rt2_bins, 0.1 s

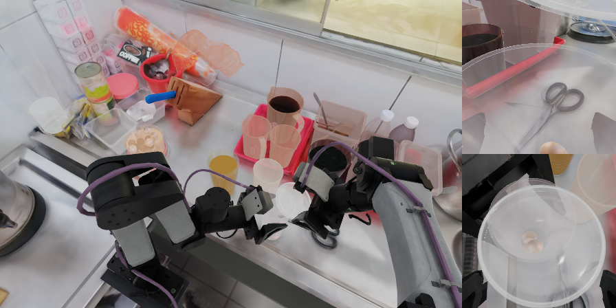R 279 -58 194, 1 58 -81, 100 -1 0, 87. L 272 -1 117, 66 -73 -18, -74 -67 1, 80. Camera -60 -49 767, 54 29 -79, 48 -88 0

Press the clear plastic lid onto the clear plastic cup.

0 128 128 128 128 128 128 21 128 128 128 128 128 128 35
